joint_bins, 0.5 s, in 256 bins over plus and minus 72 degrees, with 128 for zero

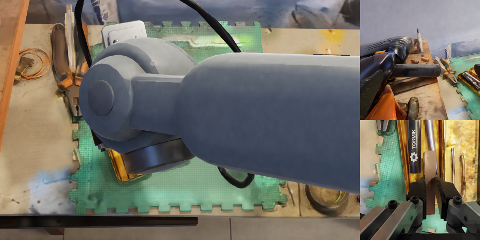R joints 22 80 -93 75 147 -22 44, 527 26 45, 20 4 -98, 26 -96 1, 14. L joints 102 -64 -28 -127 -19 6 -9, 419 224 221, 96 -11 -27, -12 -99 -2, 100. Camera 297 1 705, 36 -6 -93, -2 -100 6

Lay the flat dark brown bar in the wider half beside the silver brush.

125 127 129 126 122 124 125 0 128 128 128 128 128 128 128 255
